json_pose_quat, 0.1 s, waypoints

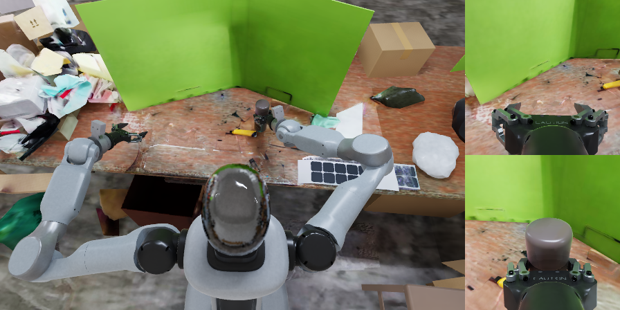R 720 -106 846, 77 33 -54, 39 -92 0, 67. L 540 436 956, 76 -33 -56, -40 -92 -1, 101. Camera -161 -5 1913, 51 2 -86, 2 -100 -1
{"right": {"position": [0.720, -0.106, 0.846], "rotation": [0.094, -0.860, -0.176, -0.469], "gripper": 0.067}, "left": {"position": [0.540, 0.436, 0.956], "rotation": [0.093, 0.863, -0.183, 0.461], "gripper": 0.101}}

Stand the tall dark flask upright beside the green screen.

{"right": {"position": [0.751, -0.145, 0.856], "rotation": [0.071, -0.864, -0.130, -0.480], "gripper": 0.026}}
